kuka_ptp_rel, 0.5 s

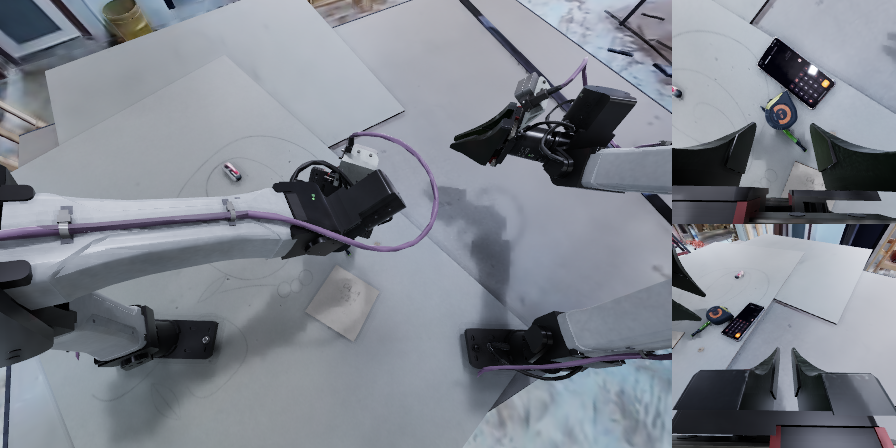R joints -8 104 49 30 -70 -23, 410 -254 141, 44 88 -14, 89 -45 -1, 18. L joints -65 110 77 -28 -38 -37, 265 2 97, 72 -7 -69, -23 -96 -15, 86. Camera 37 -7 566, 38 3 -92, 3 -100 -2

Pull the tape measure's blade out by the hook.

R: PTP_REL {A1 -0.10, A2 -0.09, A3 -0.06, A4 0.00, A5 -0.07, A6 0.09}
R: GRIP(17.9)
L: PTP_REL {A1 -0.12, A2 0.05, A3 0.17, A4 -0.32, A5 -0.39, A6 -0.24}
L: GRIP(87.0)
